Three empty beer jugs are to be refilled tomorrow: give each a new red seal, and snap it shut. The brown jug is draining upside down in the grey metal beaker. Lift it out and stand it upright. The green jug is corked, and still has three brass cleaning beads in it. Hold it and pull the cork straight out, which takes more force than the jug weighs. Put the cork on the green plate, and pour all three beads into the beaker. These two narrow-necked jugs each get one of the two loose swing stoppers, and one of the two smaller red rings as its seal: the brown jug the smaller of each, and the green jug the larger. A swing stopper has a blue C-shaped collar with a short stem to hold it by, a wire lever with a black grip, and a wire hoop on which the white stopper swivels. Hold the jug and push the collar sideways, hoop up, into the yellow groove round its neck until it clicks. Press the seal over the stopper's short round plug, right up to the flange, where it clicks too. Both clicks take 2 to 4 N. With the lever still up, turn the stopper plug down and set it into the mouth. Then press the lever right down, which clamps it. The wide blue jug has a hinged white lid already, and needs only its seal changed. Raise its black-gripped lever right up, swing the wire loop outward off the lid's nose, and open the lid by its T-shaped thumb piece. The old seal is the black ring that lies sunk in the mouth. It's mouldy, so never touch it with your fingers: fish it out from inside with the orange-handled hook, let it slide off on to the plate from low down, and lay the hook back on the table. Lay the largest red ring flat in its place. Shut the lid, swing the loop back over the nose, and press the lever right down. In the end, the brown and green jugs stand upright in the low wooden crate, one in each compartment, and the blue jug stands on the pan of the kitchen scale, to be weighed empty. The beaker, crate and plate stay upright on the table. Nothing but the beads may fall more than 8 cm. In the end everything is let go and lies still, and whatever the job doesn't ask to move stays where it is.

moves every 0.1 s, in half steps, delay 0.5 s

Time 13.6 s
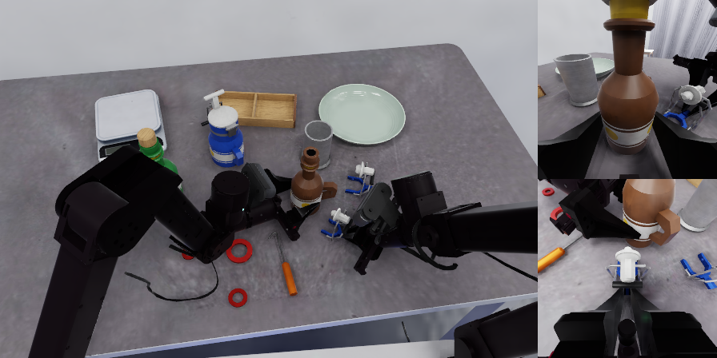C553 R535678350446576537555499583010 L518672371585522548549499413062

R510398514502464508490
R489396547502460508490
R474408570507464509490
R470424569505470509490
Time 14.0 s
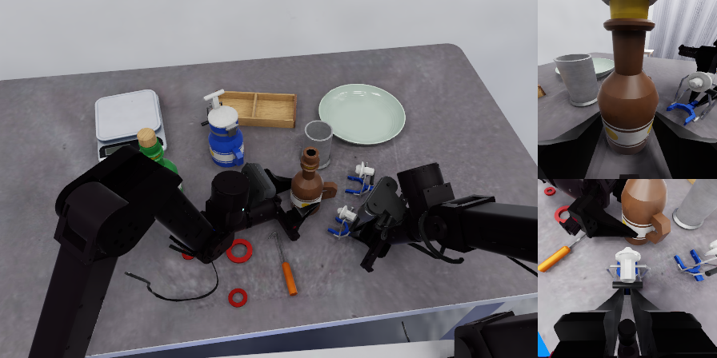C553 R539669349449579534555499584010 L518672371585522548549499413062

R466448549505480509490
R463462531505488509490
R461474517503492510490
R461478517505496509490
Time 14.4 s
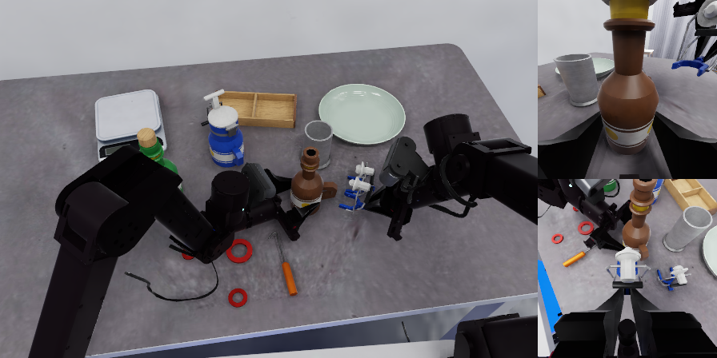C553 R541652357443579523537500593010 L518672371585522548549499413062

R472480512505498509490
R484480511507498509490
R491482511506498507490
R491482511506498507490
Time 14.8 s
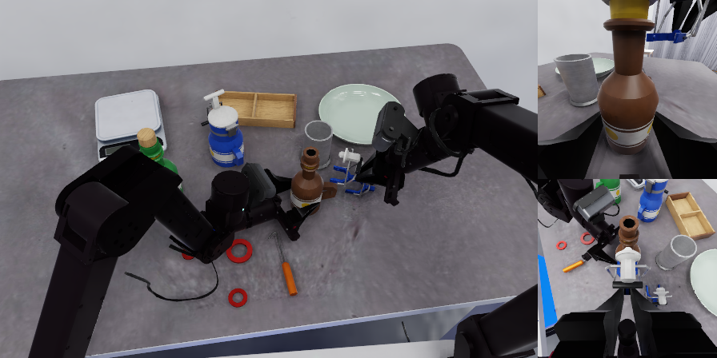C553 R536647363441578518530500596010 L518672371585522548549499413062

R491482511506498507490
R490482509506498507490
R491486507504498507490
R494490502502498506490
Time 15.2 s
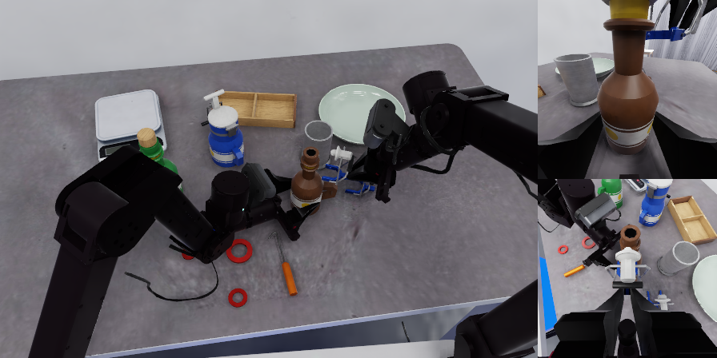C553 R534647364440578518529501596010 L518672371585522548549499413062

R496494501
R498496501
hold
hold
hold
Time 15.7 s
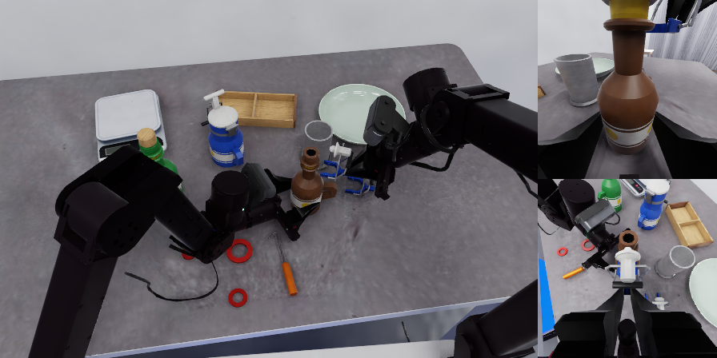C553 R533646365438576519529500596010 L518672371585522548549499413062

hold
R499498502
R497498503499498498490
R495498504499496496490
R494502502498496494490
R498504501
R502506499
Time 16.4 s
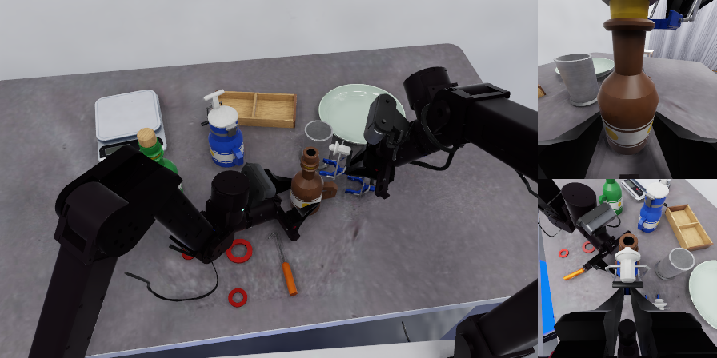C553 R533645365437576519529499596010 L518672371585522548549499413062

R504506499
R504506499
R504506499
R502506501
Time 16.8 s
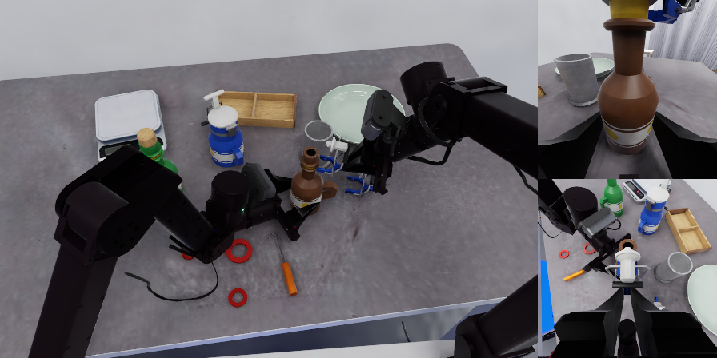C553 R532644366437576518526499596010 L518672371585522548549499413062

R502506499
hold
hold
hold
R496500501
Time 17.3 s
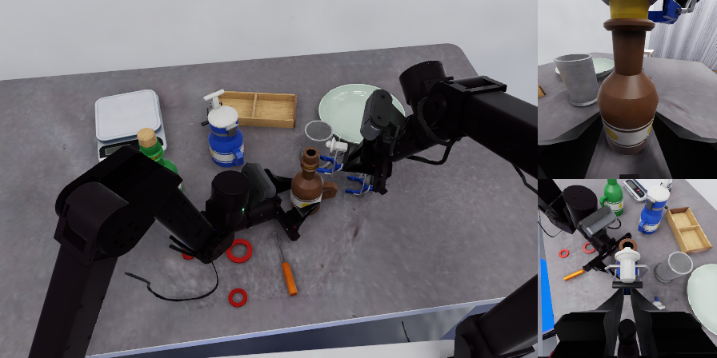C553 R532644366438577518526499596010 L518672371585522548549499413062

R492500500
R487500504
R483500507499504502490
R482498509
R479498508
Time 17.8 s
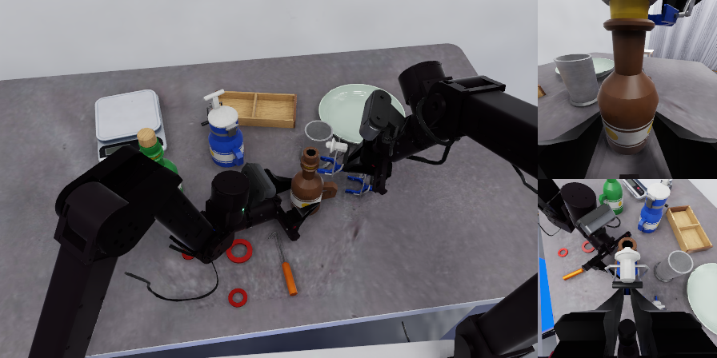C553 R532644366439577518526499596010 L518672371585522548549499413062

R480498510
R479498508
R479498506
R477496507
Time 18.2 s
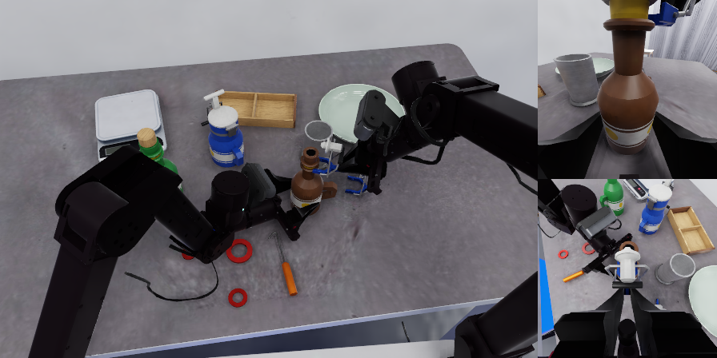C553 R529645366438577517527500596010 L518672371585522548549499413062

R475496507
R475496507
R481492506
R485490504
